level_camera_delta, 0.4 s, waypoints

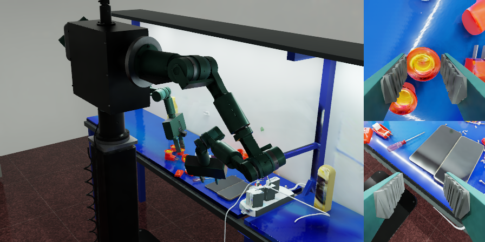R 114 824 1564, 17 77 61, 96 0 -27, 51. L -7 876 2001, 24 96 -11, -41 0 -91, 41. Camera 911, 0 34 94, 100 0 0

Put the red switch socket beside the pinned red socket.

R504499502500500500500 L543445490498493489512
